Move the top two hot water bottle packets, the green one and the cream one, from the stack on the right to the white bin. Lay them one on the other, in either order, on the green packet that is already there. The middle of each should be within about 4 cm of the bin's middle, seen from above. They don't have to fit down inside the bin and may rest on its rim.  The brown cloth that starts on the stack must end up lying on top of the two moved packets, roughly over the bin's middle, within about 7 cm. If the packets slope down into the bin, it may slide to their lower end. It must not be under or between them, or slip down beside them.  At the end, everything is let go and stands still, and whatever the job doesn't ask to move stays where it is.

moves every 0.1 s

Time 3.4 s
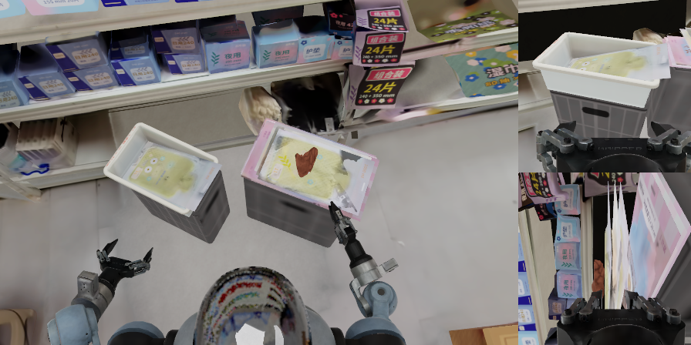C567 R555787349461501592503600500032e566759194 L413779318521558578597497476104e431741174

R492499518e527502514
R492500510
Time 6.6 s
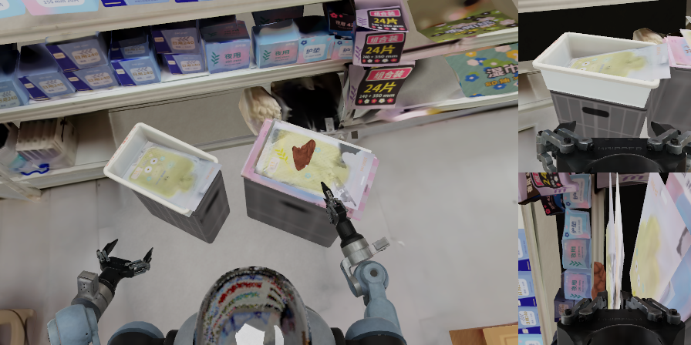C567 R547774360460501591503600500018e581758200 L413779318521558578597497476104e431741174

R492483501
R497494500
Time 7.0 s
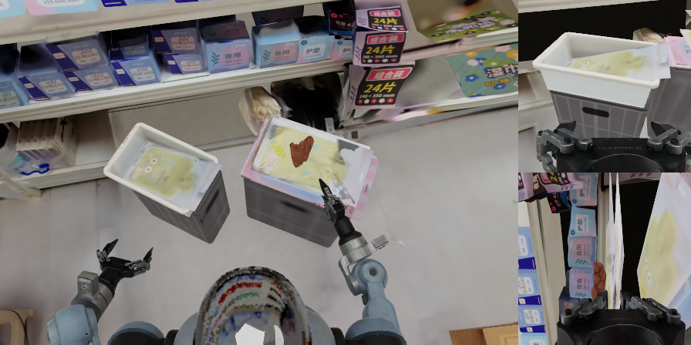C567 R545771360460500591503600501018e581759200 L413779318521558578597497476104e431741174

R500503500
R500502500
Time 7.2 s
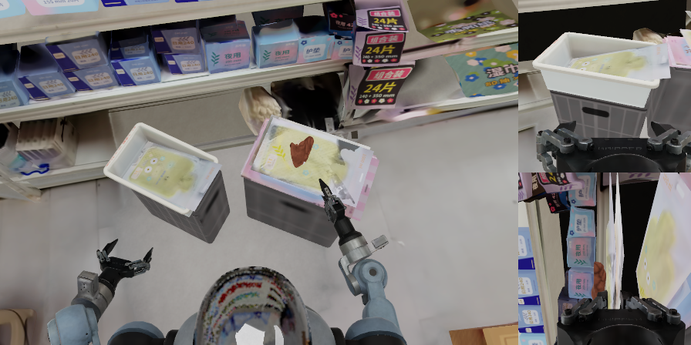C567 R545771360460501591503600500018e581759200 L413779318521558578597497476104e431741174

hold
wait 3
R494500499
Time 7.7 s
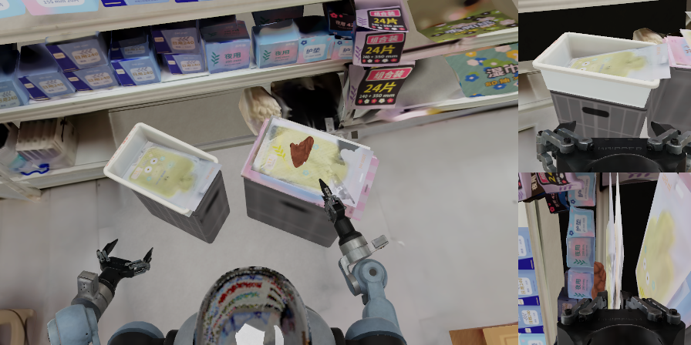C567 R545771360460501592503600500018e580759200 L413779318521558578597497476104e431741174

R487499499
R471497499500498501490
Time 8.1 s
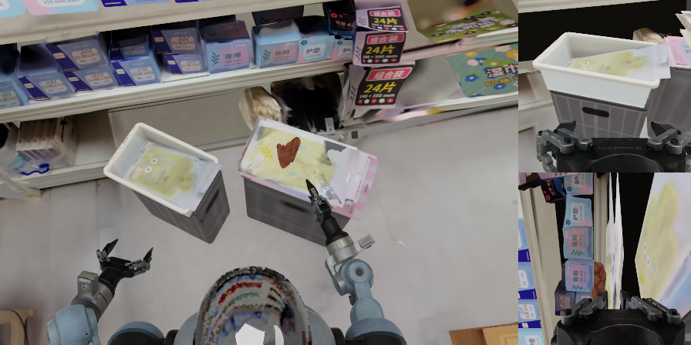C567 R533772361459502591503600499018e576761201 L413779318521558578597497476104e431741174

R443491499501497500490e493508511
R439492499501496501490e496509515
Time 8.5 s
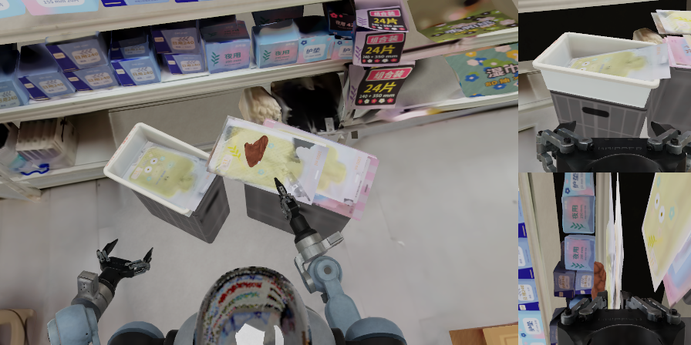C567 R512770361456502590504600500018e572764205 L413779318521558578597497476104e431741174

R440498499500496501490e491512522
R441498499500496500490e495512526
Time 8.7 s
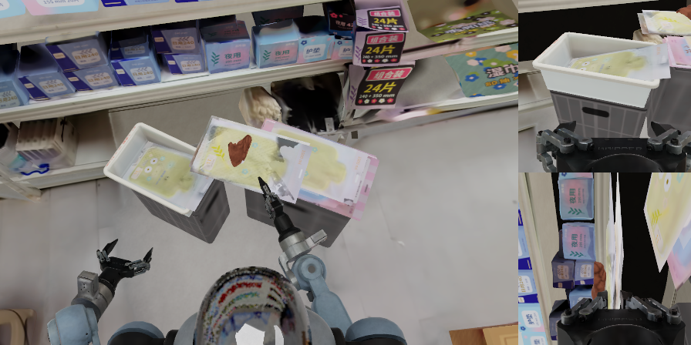C567 R501770361454502589502600499018e569767209 L413779318521558578597497476104e431741174

R463498499501496500490e503507520 Le500500500
R487498500e511502514 Le500500500
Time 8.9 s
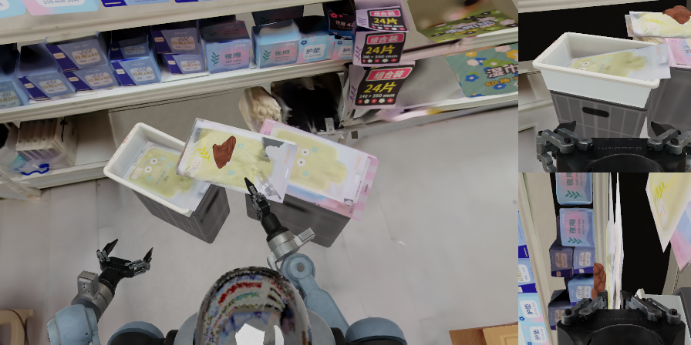C567 R491770361451502587502600499018e570768214 L413779318521558578597497476104e431741174

R501499502e517499512 Le500500500
R475496499501498499490
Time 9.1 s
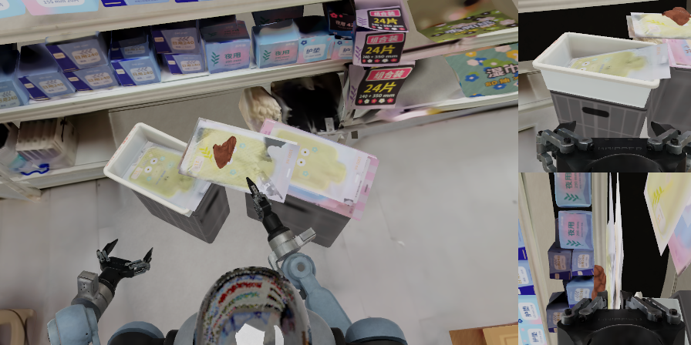C567 R492771362452502588503600499018e573768216 L413779318521558578597497476104e431741174

R474495499e502505518 Le500500500
R485496499e511502518 Le500500500
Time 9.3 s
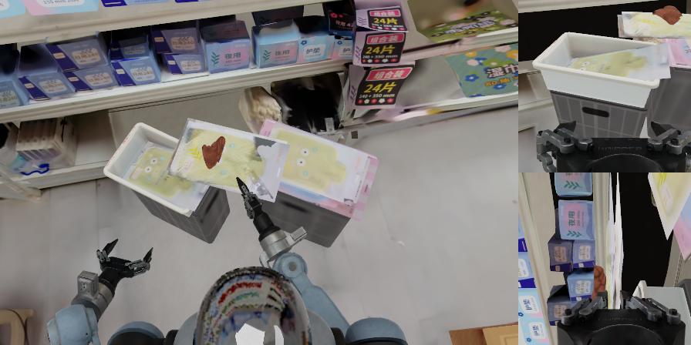C567 R485769361450502587502600499018e573769220 L413779318521558578597497476104e431741174

Re517499515 Le500500500
R475499500501498500490
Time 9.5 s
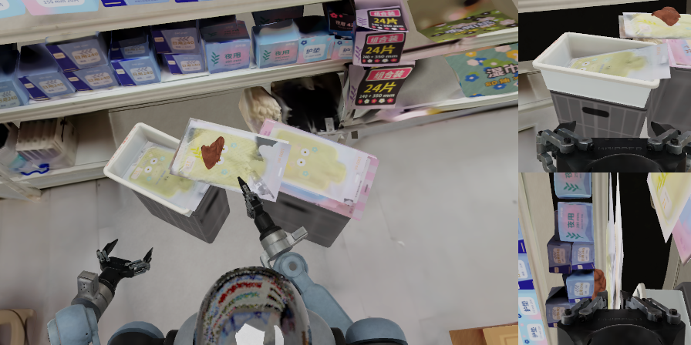C567 R486770362451503587503600499018e576769222 L413779318521558578597497476104e431741174

R474498499e498505519 Le500500500
R486497499e508501518 Le500500500
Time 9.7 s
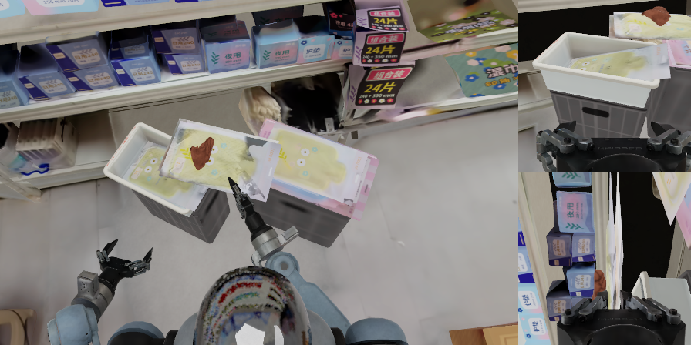C567 R479770361449502586502600499018e575770226 L413779318521558578597497476104e431741174

R477499501501498499490
R476498500e496504519 Le500500500
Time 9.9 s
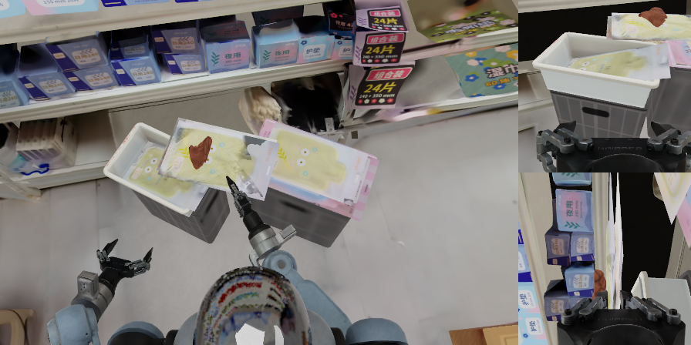C567 R475770362448502586502600499018e575771229 L413779318521558578597497476104e431741174

R485497498e505501518 Le500500500
R477499502502499499490
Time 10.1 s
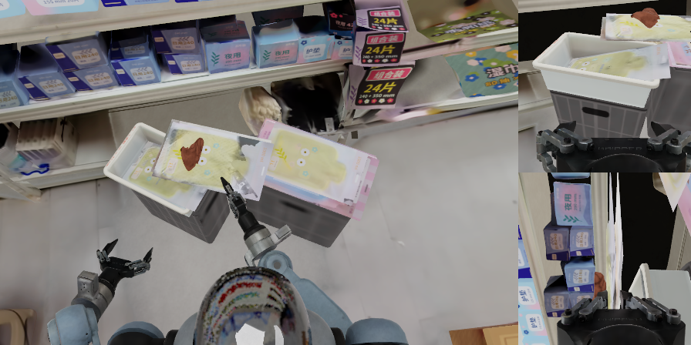C567 R472770362448502585502600499018e575771233 L413779318521558578597497476104e431741174

R476498501e494503520 Le500500500
R485497498e505500520 Le500500500
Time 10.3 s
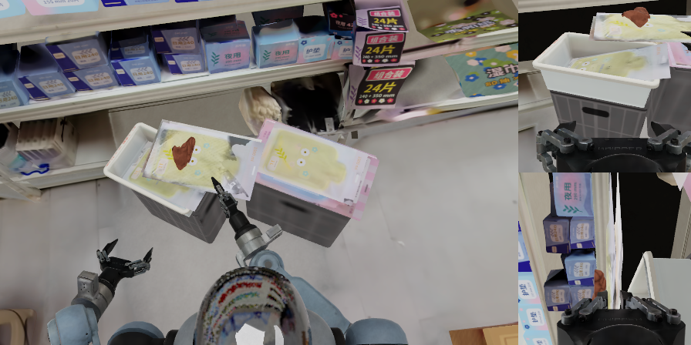C567 R467770362447502585502600499018e574772237 L413779318521558578597497476104e431741174

R478499501501499499490
R476497501e492502520 Le500500500
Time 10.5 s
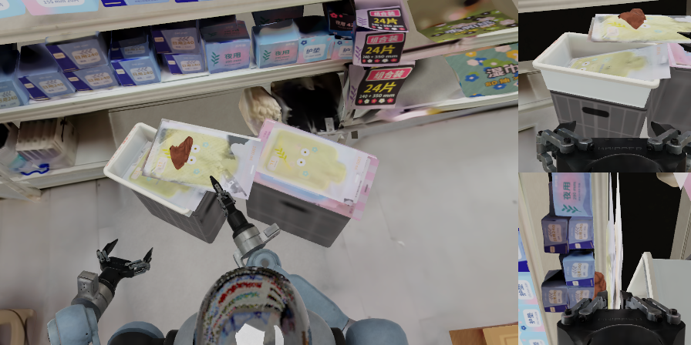C567 R463770362446502584502600499018e573772240 L413779318521558578597497476104e431741174

R462497497500497500490
R456500501500497499490
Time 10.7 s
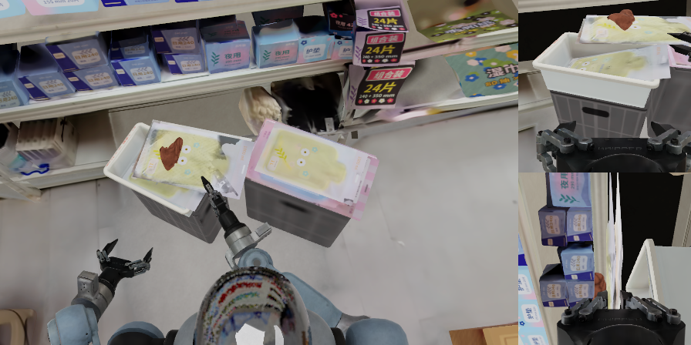C567 R456770362445503584502600498018e569773244 L413779318521558578597497476104e431741174

R446499499497496501490
R449500499495496500490e471502529
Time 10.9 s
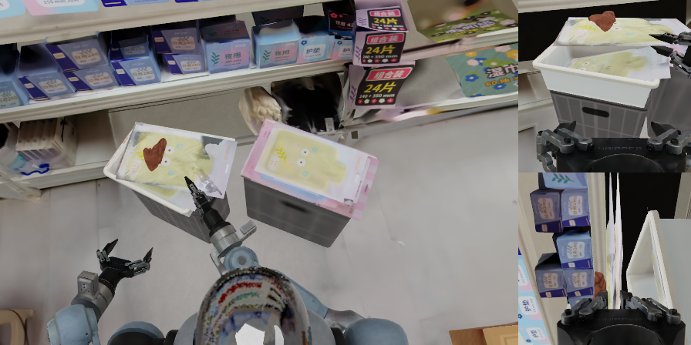C567 R445770362443505582501600495018e562774249 L413779318521558578597497476104e431741174

R461502500494498500490e479499530
R467499500495498500490
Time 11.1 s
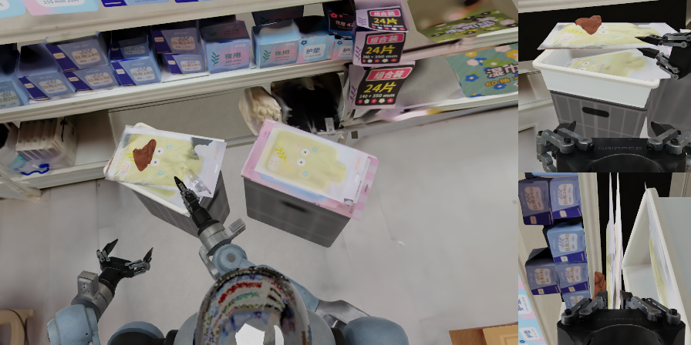C567 R437771362442509581501599490018e558774254 L413779318521558578597497476104e431741174

R477499500496498501490
R485499501497499501490
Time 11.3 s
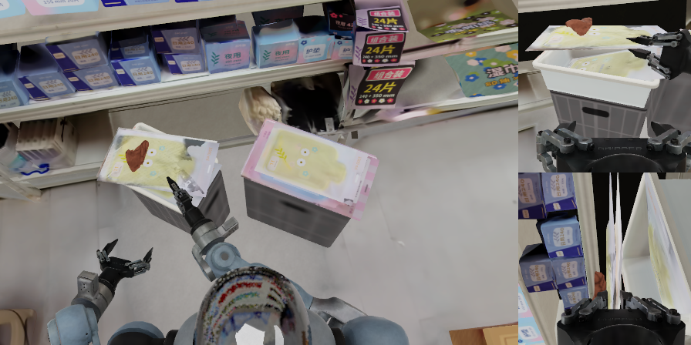C567 R433771362441511580500599486018e555774256 L413779318521558578597497476104e431741174

R494500502e498498512
R498498502e502498511
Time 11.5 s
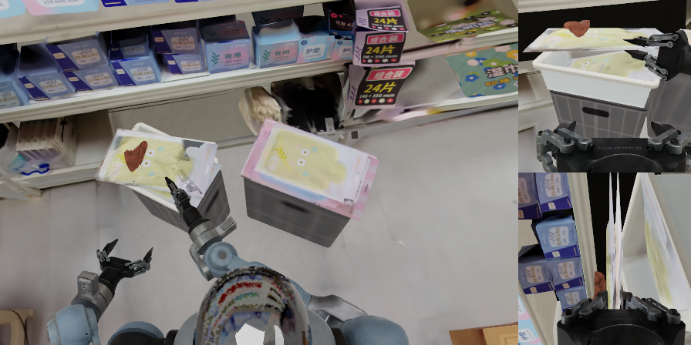C567 R432772363441513580500599484018e554774257 L413779318521558578597497476104e431741174

R499496501
R499496501
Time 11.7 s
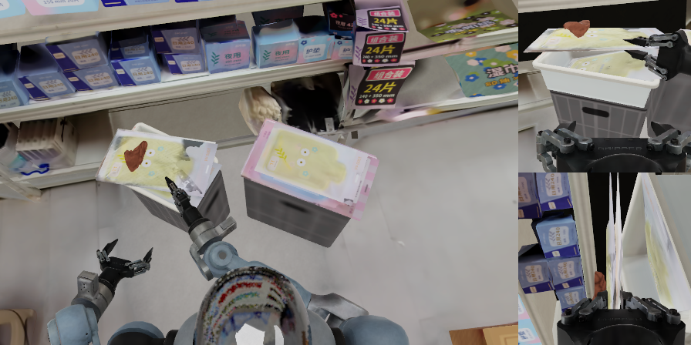C567 R432772363441512580500599485018e555774258 L413779318521558578597497476104e431741174

R500496501
R500497501
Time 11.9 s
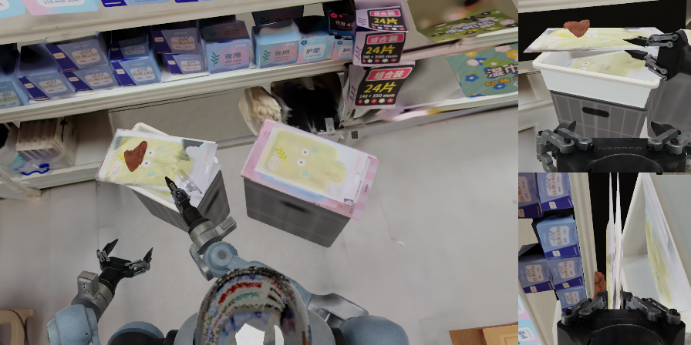C567 R432772363441512580500599485018e555774258 L413779318521558578597497476104e431741174

R500497501
R500498501
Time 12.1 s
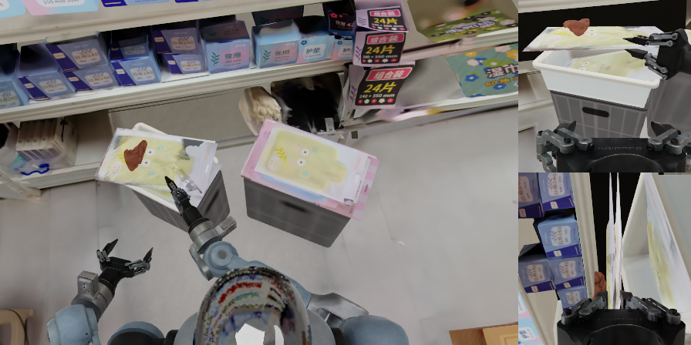C567 R432771363441512580500599485018e555774258 L413779318521558578597497476104e431741174

hold
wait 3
R500506500497500500490
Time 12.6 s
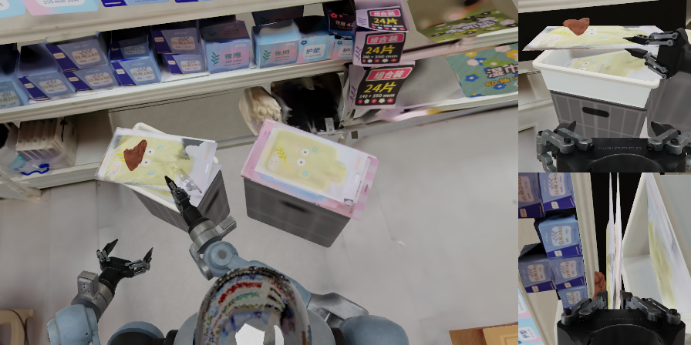C567 R432771363441512580500599486018e555774258 L413779318521558578597497476104e431741174

R500512500493500500490
R500514502490500501515
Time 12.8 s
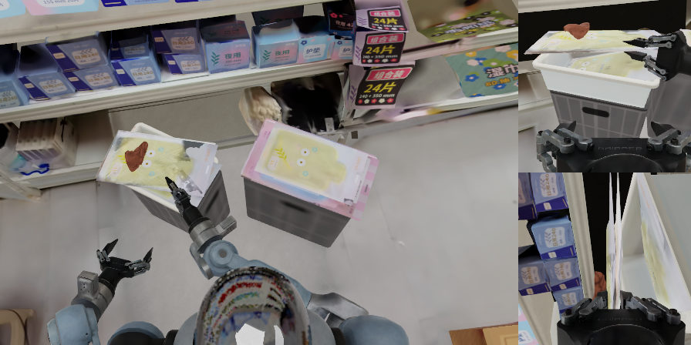C567 R432774363441515579499598480018e555774258 L413779318521558578597497476104e431741174

R500511502488500502515
R500510502486500501521e499498510
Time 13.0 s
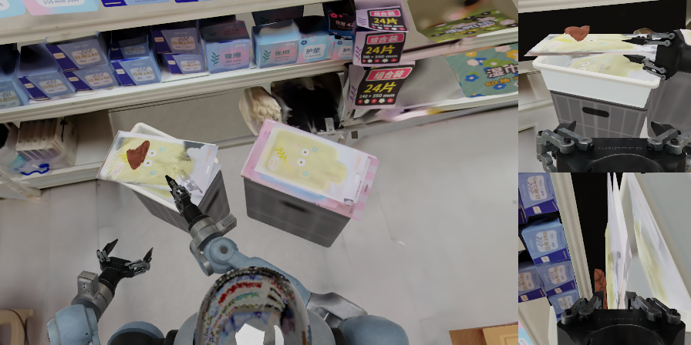C567 R432775364440521577497596472031e554773259 L413779318521558578597497476104e431741174

R501513501485500501512e500497513
R501508501487500501515
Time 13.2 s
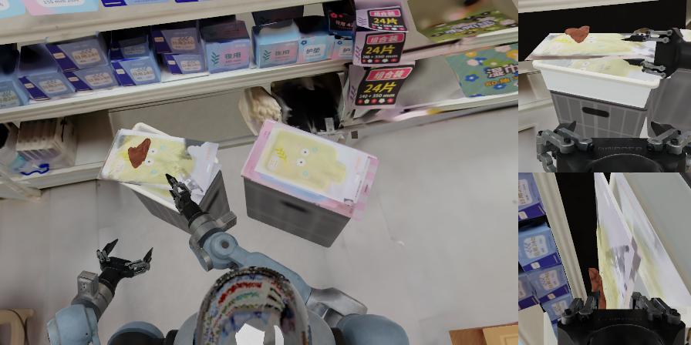C567 R432777364440527575496593463040e554773262 L413779318521558578597497476104e431741174

R501508499486500501511
R501505497485500501511
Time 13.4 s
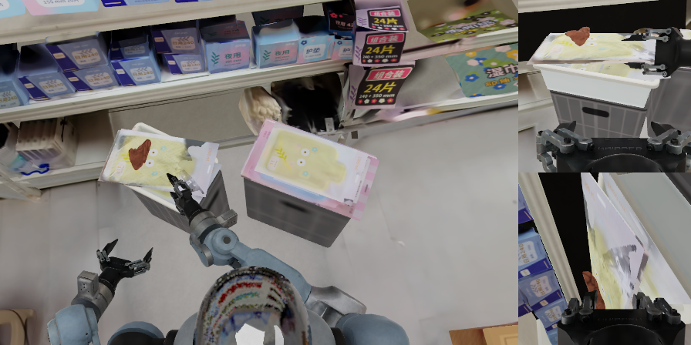C567 R432778364439533572495589455049e553773263 L413779318521558578597497476104e431741174

R501504494485500501506
R501503488489500501500e501499504
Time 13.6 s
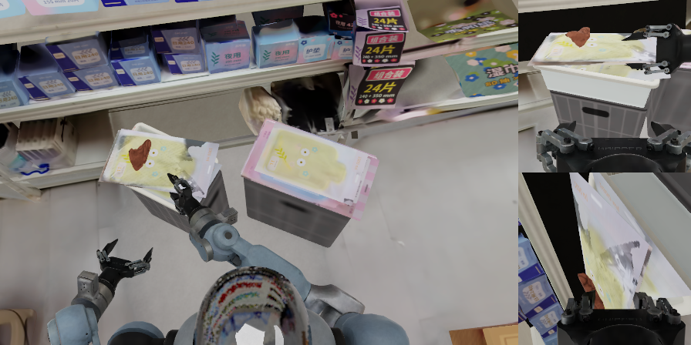C567 R432778363439538569493584447052e552773263 L413779318521558578597497476104e431741174

R500503483493500501500e504500501
R500503476496499500500
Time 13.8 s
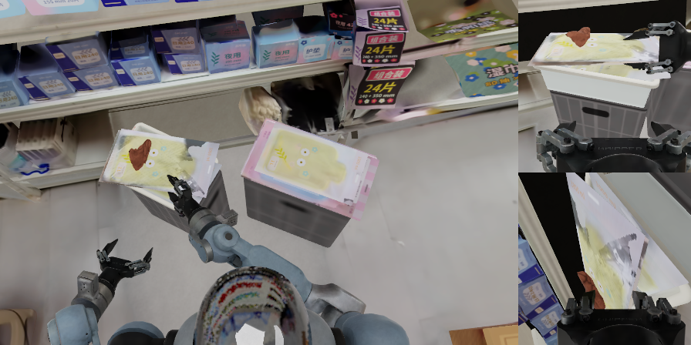C567 R432777361439539569491583445053e553773264 L413779318521558578597497476104e431741174

R500503472497499499500
R511496474497499499526
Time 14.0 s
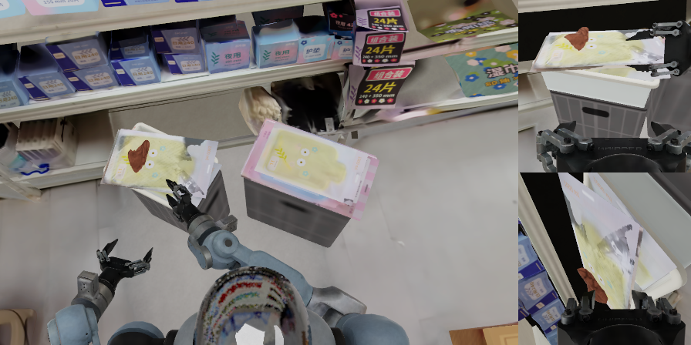C567 R433775356439539569491583445057e554773262 L413779318521558578597497476104e431741174

R521487478497499499526
R529478481498499499540e517502486
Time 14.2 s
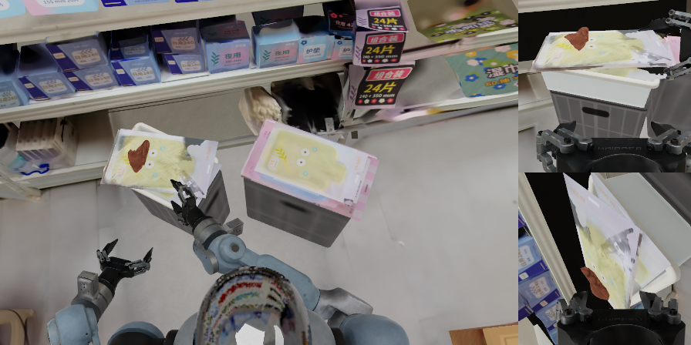C567 R438770353439540569492583445079e558773261 L413779318521558578597497476104e431741174

R529475479498499499529e514503481
R518488485497500500518
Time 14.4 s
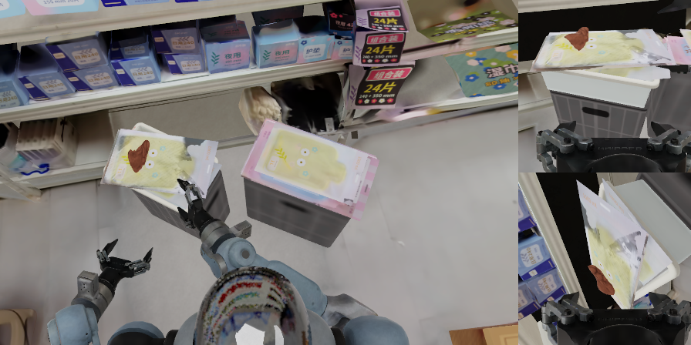C567 R443764349439539569492583445100e560773258 L413779318521558578597497476104e431741174

R505501493497500500506
R501510496497499499500
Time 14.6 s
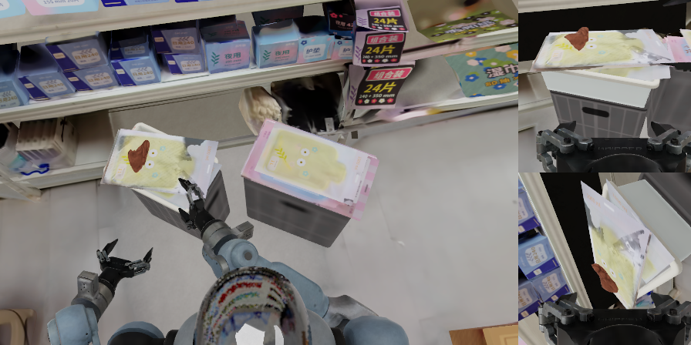C567 R443763349438539569491583445102e560773257 L413779318521558578597497476104e431741174

R501511496497499499500
R501511496497500498500
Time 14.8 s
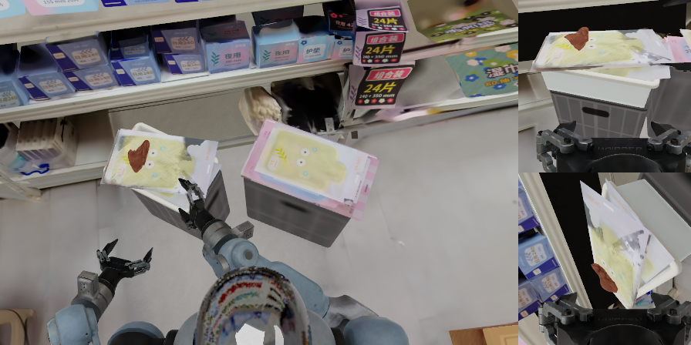C567 R444764349439539568492583445102e560773257 L413779318521558578597497476104e431741174

R501511496497500498500
R499507496
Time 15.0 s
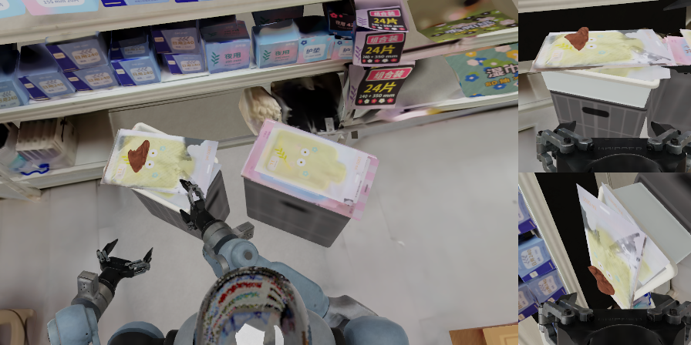C567 R444765349439541568492582444102e560773257 L413779318521558578597497476104e431741174

R499504497
R500503498
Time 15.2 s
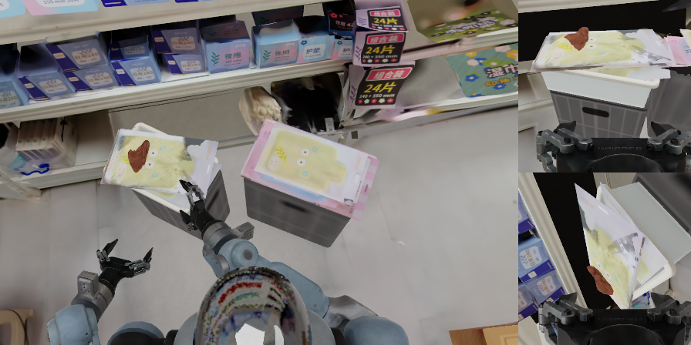C567 R444765348439541568492582443102e560773257 L413779318521558578597497476104e431741174

R500502499
hold
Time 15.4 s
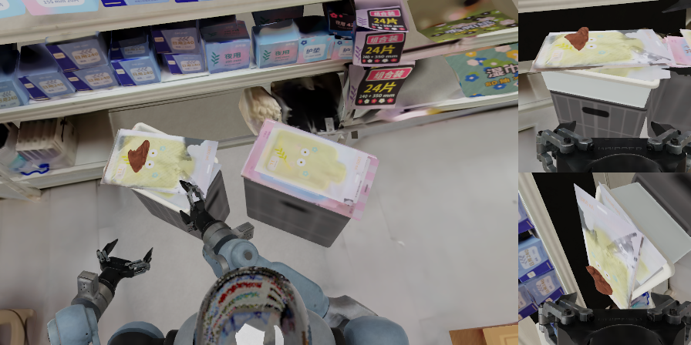C567 R444766348439541568493582443102e560773257 L413779318521558578597497476104e431741174

hold
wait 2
L498497511499500500484
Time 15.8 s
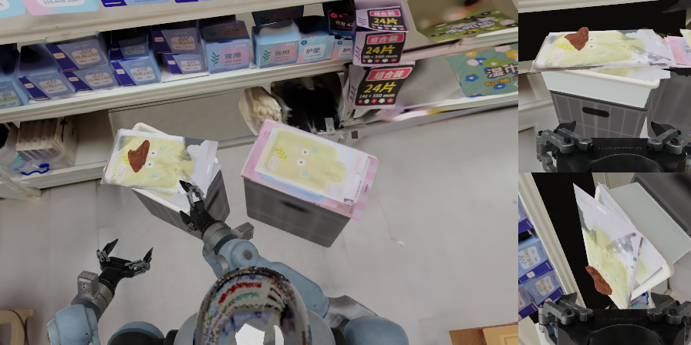C567 R444766348439542567493582443102e560773257 L413779318521558578597497476104e431741174

L496495521498500501484
L495489538497501502489e405475518
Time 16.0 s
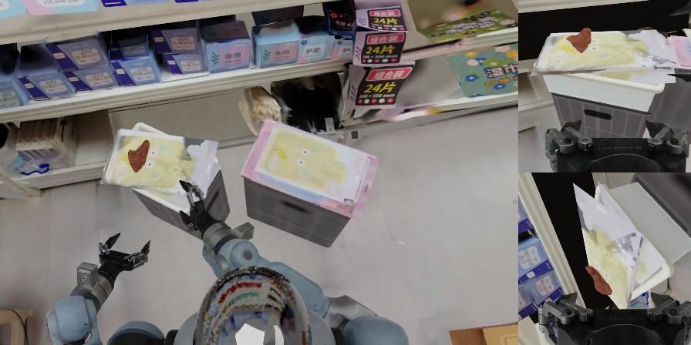C567 R444766348439542567493582443102e560773257 L412776324520559578597497477090e420742179

L493487549496501502500e361438530
L494494549492503503500e363429553
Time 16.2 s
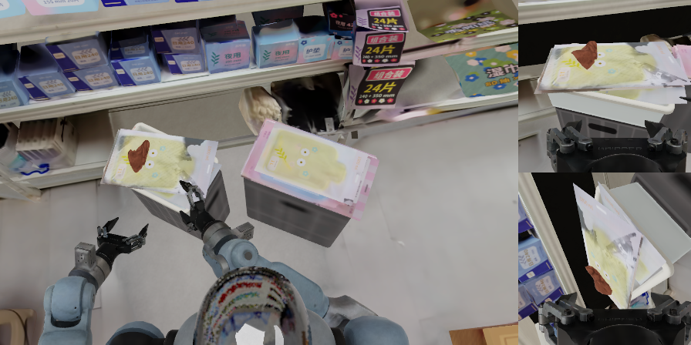C567 R444766348439542567493582443102e560773257 L411773335520561576597496477088e395731187

L493495550492502503500e393440571
L490492550493502504500
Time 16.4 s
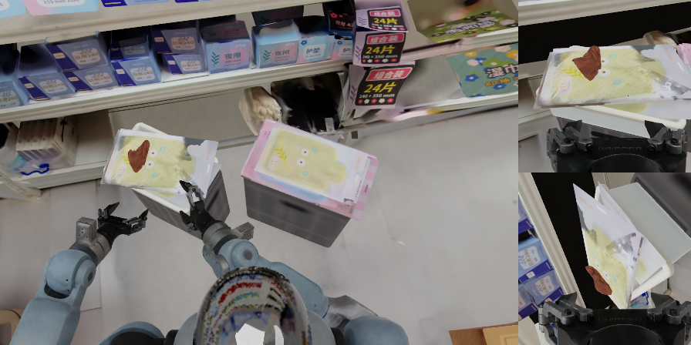C567 R444766348439542567493582443102e560773257 L410772345520566572597497476088e375719202

L490490550494501503500
L488487552495501503500
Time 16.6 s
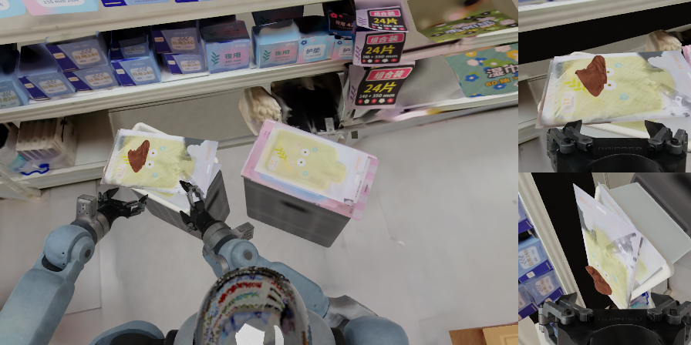C567 R444766348439542567493582443102e560773257 L409770355520569569597497476088e366711218

L488488552495501503500e466436574
L487494547497500503500e476423570
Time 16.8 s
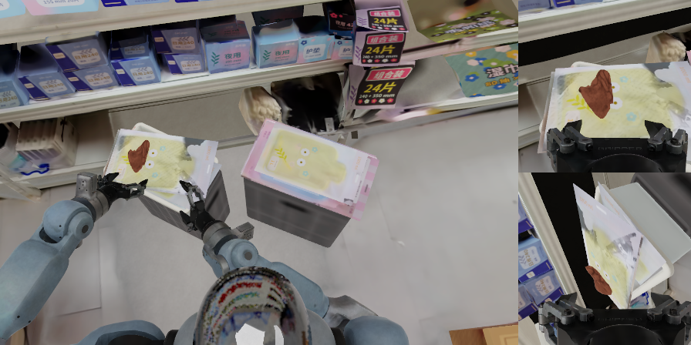C567 R444766348439542567493582443102e560773257 L409766366520571568597497475088e361698233

L487504540497500504500
L491515523497499502500
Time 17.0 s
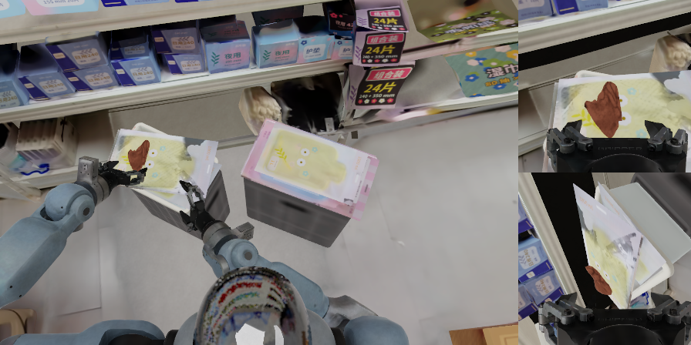C567 R444766348439542567493582443102e560773257 L407767374518572567597498475088e359685245

L493516514
L497513504e503481518
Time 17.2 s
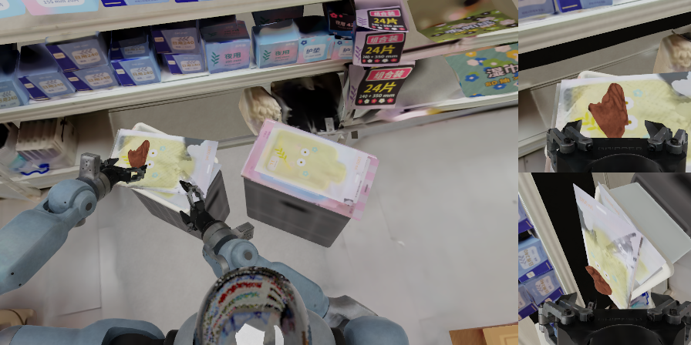C567 R444766348439542567493582443102e560773257 L407770376518573566597498476088e360679250

L498505500e502490508
hold
